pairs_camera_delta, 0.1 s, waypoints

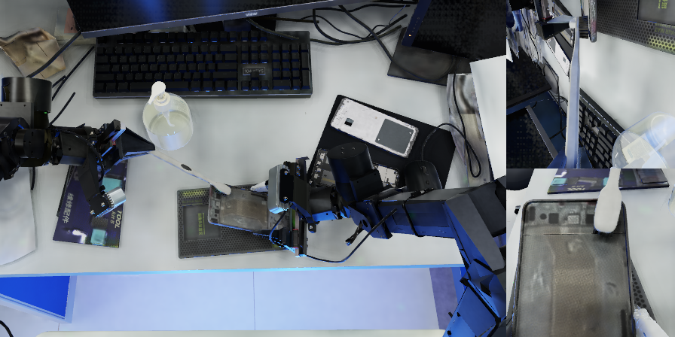R 14 73 862, -90 14 40, 4 -91 41, 74. L -167 -31 775, 81 2 58, -56 31 77, 7. Camera 866, 1 -39 -92

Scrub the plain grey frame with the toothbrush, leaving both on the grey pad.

R: position x=+0 y=+0 z=+0 rotation rx=-0.6 ry=+0.3 rz=+0.0 grip=-41 | L: position x=-3 y=+2 z=+1 rotation rx=+2.3 ry=-1.4 rz=-0.7 grip=-7
